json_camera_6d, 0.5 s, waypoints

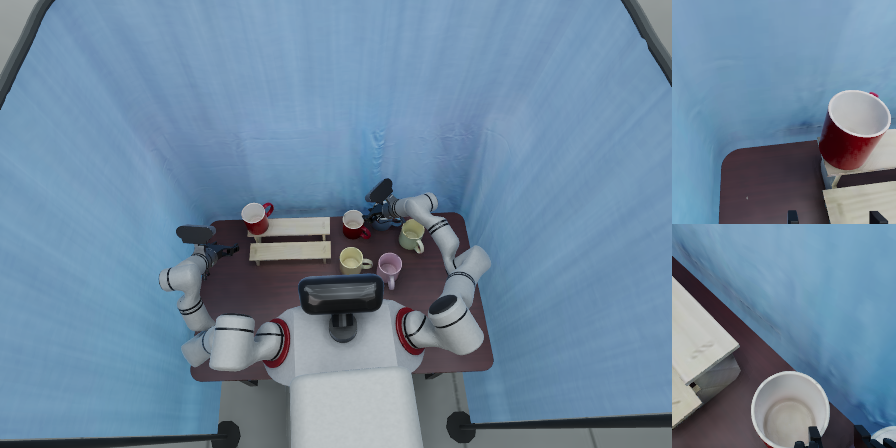R 118 -37 1436, -41 6 91, 65 -68 34, 31. L -356 71 1271, 7 -18 98, 99 9 -6, 62. Camera 1387, -1 -46 -89
{"right": {"position": [0.118, -0.037, 1.436], "rotation": [-0.637, -0.732, -0.242, 0.650, -0.679, 0.342], "gripper": 0.031}, "left": {"position": [-0.356, 0.071, 1.271], "rotation": [0.077, -0.979, -0.187, 0.995, 0.088, -0.056], "gripper": 0.062}}

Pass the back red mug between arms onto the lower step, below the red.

{"right": {"position": [0.100, -0.047, 1.448], "rotation": [-0.636, -0.734, -0.239, 0.653, -0.676, 0.342], "gripper": 0.032}, "left": {"position": [-0.357, 0.075, 1.271], "rotation": [0.069, -0.980, -0.185, 0.995, 0.080, -0.054], "gripper": 0.063}}
